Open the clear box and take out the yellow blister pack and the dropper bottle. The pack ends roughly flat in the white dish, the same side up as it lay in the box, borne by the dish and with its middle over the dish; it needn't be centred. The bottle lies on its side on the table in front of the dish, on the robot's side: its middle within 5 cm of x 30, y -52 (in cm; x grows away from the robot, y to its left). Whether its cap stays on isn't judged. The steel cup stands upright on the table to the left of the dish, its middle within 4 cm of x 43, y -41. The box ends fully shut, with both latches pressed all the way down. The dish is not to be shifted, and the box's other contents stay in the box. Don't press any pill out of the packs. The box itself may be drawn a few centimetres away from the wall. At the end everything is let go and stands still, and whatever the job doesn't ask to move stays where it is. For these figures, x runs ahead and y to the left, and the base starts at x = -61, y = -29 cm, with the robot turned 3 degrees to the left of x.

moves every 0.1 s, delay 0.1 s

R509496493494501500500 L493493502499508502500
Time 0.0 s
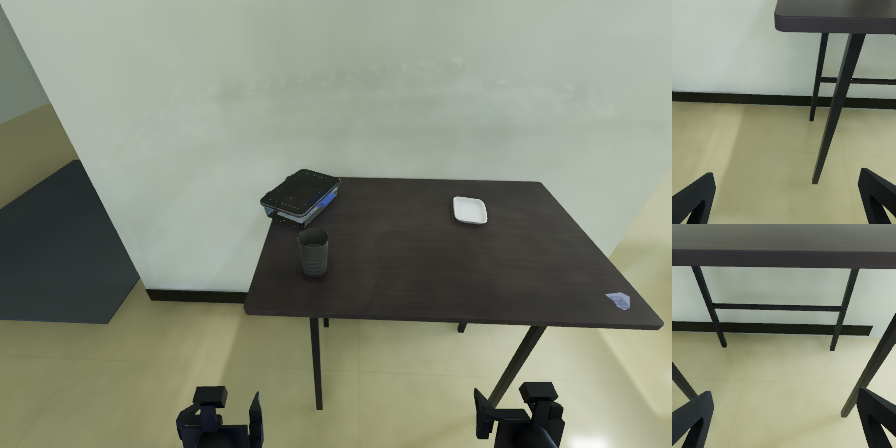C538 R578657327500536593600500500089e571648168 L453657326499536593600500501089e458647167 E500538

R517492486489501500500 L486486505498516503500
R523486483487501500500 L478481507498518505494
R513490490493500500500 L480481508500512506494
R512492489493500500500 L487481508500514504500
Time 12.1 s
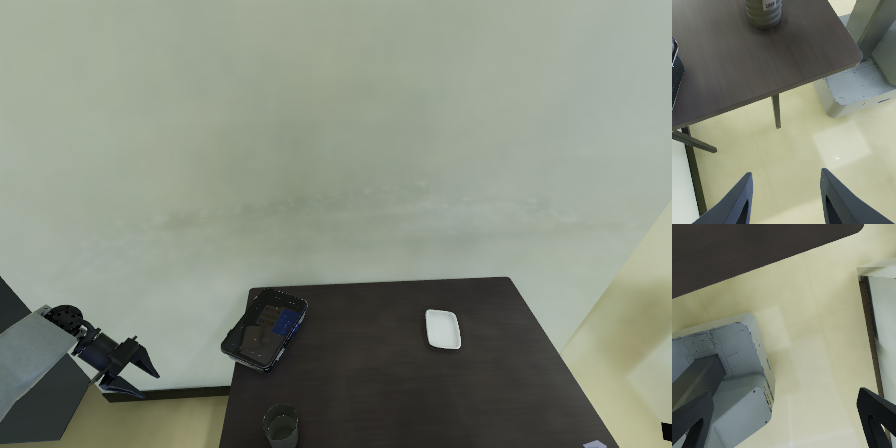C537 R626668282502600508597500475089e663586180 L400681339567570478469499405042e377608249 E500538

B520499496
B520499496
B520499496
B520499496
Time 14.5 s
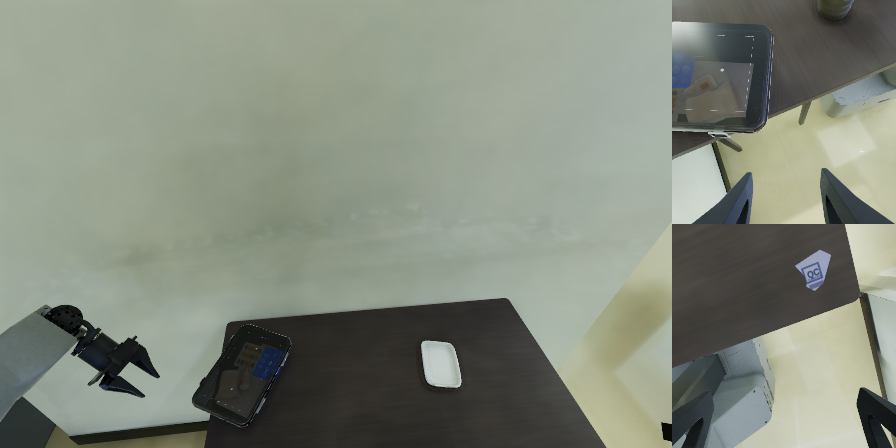C538 R630667280502600508597500475089e668585178 L405680337567570478469499405042e381607247 E500538

B520499497
B520499496
B520498496
B520498496
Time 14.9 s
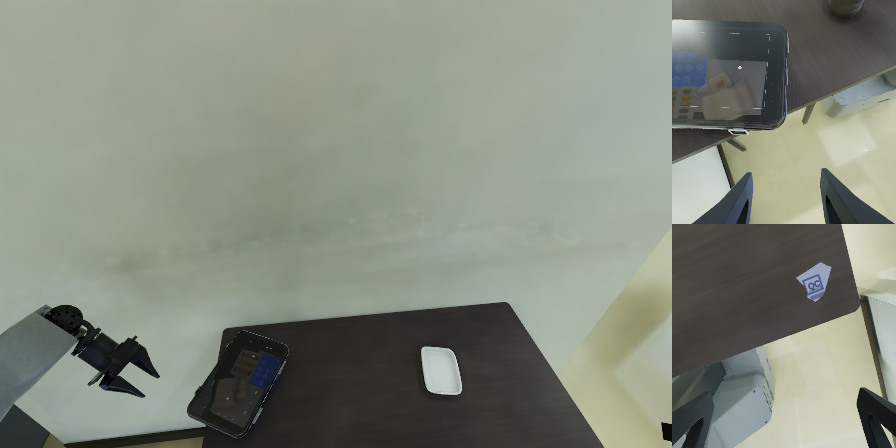C537 R628663287502600508597500475089e666582185 L402676343567570478469499405042e379603253 E500538

B520498496
B520499496
B520499497
B520499497
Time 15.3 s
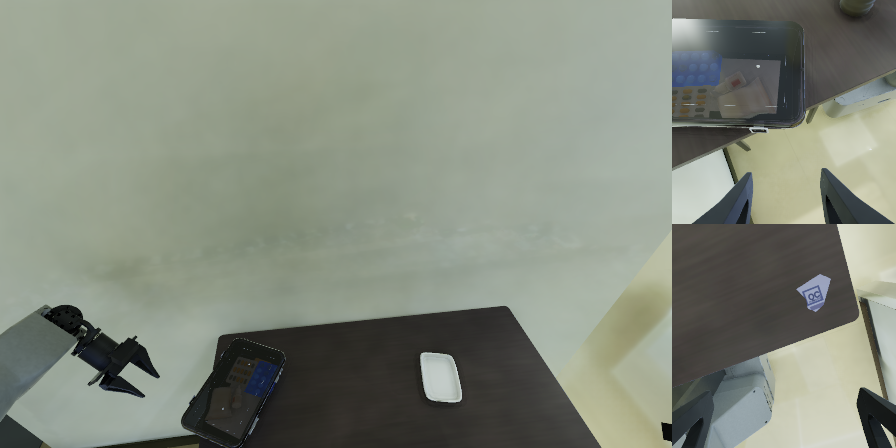C537 R628665282502600508597500474089e665584180 L403678340567570477469499405042e379605250 E500538

B520499496
B520499496
B520499496
B520499496
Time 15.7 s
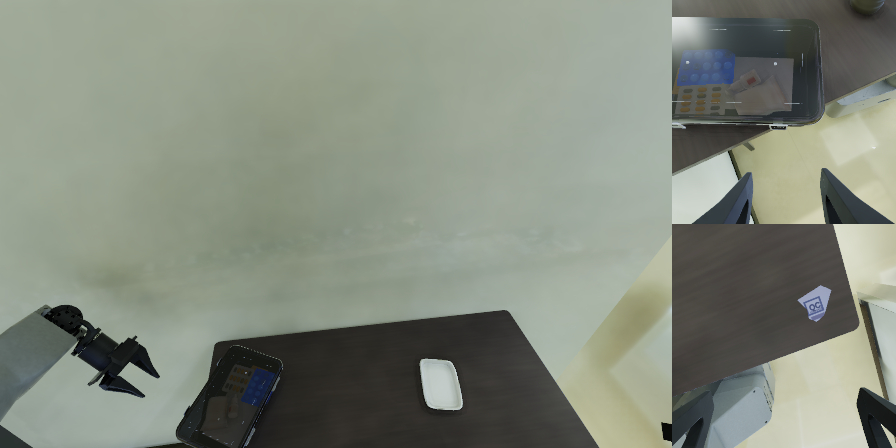C537 R628665283502600508597500476089e667584182 L402678338568570478470499405042e380606248 E500538

B515499498
B510499499
B506499499
hold
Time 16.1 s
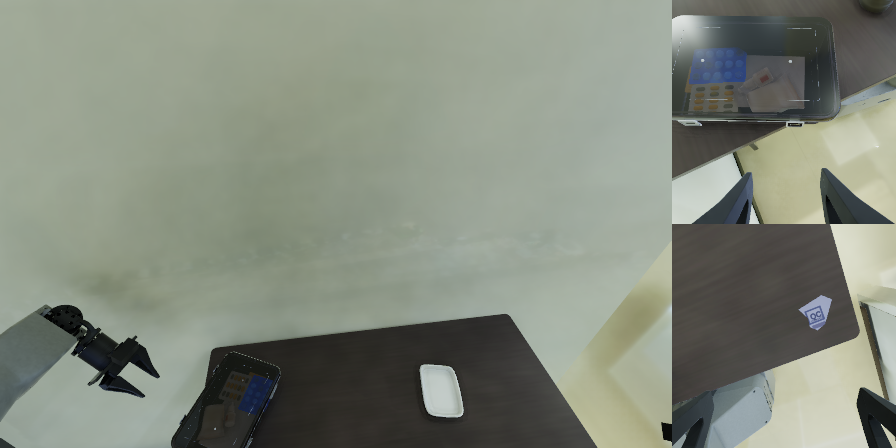C537 R627667280502600508597500474089e664585178 L402680339567570477468499405042e378607249 E500538

hold
hold
hold
E539655
E539655
